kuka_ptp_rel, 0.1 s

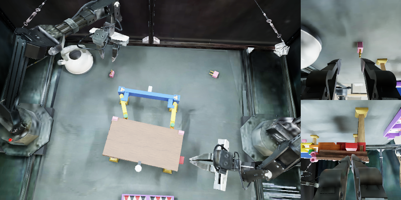R joints 46 -19 63 -90 46 126, -102 -161 138, 14 86 -50, -99 15 0, 0. L joints 53 45 -29 -14 107 155, 309 173 71, -56 15 -81, -23 -97 -2, 35. Camera -184 -12 924, 35 0 -94, 4 -100 1

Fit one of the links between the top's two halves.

L: PTP_REL {A1 0.01, A2 0.72, A3 -0.66, A4 -0.49, A5 0.24, A6 -0.10}
L: GRIP(36.0)
